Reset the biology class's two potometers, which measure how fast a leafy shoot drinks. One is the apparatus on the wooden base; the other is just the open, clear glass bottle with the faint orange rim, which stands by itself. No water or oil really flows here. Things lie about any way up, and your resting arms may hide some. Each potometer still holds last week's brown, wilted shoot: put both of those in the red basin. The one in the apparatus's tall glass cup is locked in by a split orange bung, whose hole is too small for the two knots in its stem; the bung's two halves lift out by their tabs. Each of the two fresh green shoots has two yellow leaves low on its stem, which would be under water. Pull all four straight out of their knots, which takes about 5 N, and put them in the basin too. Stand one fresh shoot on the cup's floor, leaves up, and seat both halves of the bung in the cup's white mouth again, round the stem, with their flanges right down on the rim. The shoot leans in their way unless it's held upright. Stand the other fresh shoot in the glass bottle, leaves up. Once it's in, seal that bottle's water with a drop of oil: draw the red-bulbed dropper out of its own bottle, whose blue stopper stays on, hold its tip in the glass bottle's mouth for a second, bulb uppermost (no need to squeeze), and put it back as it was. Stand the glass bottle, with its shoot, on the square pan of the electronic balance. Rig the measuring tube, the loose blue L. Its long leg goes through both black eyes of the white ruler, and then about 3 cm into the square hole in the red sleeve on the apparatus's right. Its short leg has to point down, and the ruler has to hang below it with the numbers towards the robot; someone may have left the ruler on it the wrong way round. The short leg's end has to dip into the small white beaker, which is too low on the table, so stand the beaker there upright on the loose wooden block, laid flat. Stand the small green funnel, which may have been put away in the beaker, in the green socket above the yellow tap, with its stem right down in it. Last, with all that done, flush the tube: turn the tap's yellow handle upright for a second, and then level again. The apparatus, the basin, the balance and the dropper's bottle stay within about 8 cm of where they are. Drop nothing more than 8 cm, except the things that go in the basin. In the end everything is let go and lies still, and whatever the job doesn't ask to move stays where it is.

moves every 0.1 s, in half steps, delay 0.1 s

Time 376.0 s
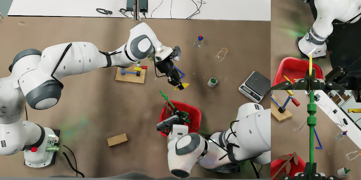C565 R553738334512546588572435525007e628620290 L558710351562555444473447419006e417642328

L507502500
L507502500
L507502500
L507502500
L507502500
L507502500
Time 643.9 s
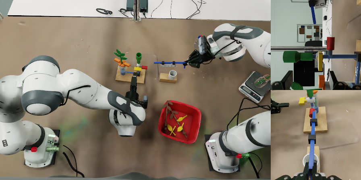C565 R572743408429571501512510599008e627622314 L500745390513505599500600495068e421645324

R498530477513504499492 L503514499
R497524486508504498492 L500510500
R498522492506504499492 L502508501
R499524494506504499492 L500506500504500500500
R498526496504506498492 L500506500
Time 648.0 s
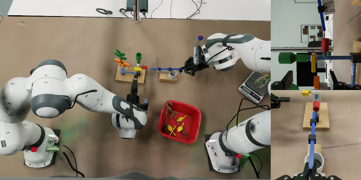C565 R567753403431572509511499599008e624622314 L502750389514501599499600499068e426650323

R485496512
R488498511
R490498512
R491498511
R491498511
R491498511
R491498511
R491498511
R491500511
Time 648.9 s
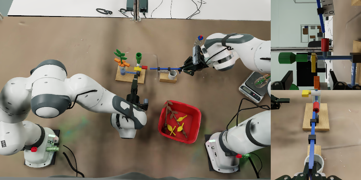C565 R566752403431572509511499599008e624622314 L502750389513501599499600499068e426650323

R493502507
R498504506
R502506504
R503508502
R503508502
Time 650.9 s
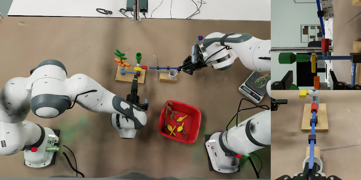C565 R565752404431572509512500599008e624622315 L502750389514501599499600499068e426650323

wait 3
R496500500
R488502500
R490502501
R492502502
R496502502
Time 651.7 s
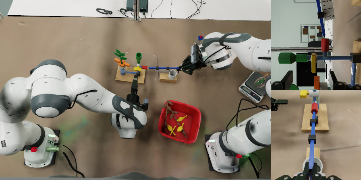C565 R564752404431572508512500599008e623622316 L502750389514501599499600499068e426650323

hold
hold
hold
hold
hold
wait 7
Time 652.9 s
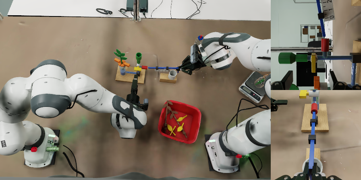C565 R564753405431572508512500599008e623622316 L502750389514501599499600499068e426650323

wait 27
R496500500
R493500500
R490500501
R487500501
R486502503
R485502505501500503492
R485502505
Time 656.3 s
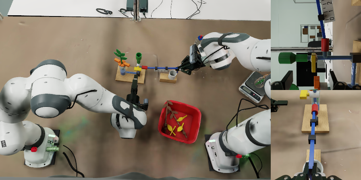C565 R562753404431572508512500599008e622623316 L502750389514501599499600499068e426650323

R482500505
R483498504
R486498503
R489496502
R490496501
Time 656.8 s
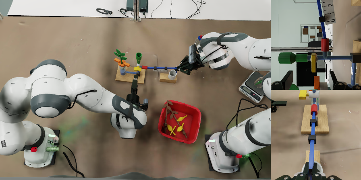C565 R561753405431572508512500599008e622623317 L502750389514501599499600499068e426650323

R492496502
R492496502
R492496502
R492496502
R493496500
R493496500
R493496500
R494496501
R494496501
R494496501
R496496500
R496496500
R497496501
R497496501
R497496501
R497496501
R497496501
R497496501
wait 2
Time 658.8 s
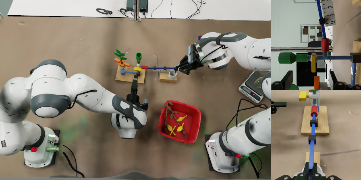C565 R560753405430571508511500599008e621623317 L502750389514501599499600499068e426650323

hold
hold
R500500500
R500502500501500503492
R500504500500500504492
R500506500500500507492
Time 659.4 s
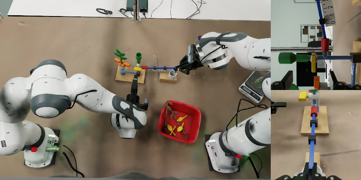C565 R560753405430571508511500599008e621623317 L502750389514501599499600499068e426650323

R499508497500500507492
R499510497500500507492
R498510496498500506492
R498510496498498506492
R496510495497498508492
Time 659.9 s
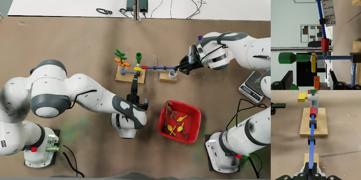C565 R560754406428569510512499599008e621623319 L502750389514501599499600499068e426650323

R496510495497498508492
R496510495499498509492
R498510496499498509492
R497510498499498509492
R495510497499498509492
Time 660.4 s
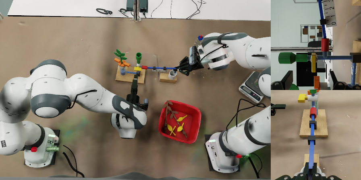C565 R560755406426566510513499599008e620624320 L502750389514501599499600499068e426650323

R495510497499496509492
R495512497499496509492
R494512498499496509492
R495512497499498509492
R493512496499498509492
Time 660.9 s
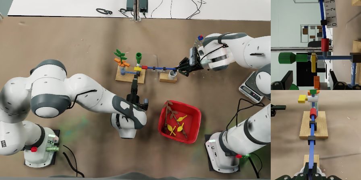C565 R559756406424564510512499599008e619625322 L502750389514501599499600499068e426650323

R495512497499498509492
R495512497499498509492
R495512497499496509492
R494512498498496506492
R492512497498498506492
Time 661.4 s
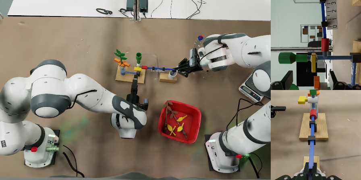C565 R558758406421561511513499599008e618626325 L502750389514501599499600499068e426650323

R491512496498498506492
R488510497498498506492
R485510497498498506492
R482510498498498506492
R485508497
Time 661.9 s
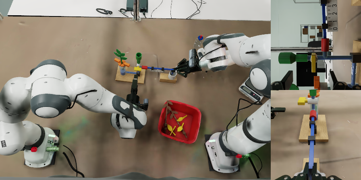C565 R557759406420559511513499599008e617626327 L502750389514501599499600499068e426650323

R489508495
R493506496
R494506494
R496506495
R496506495
R496506495
R496506495
R497506493
R497506493
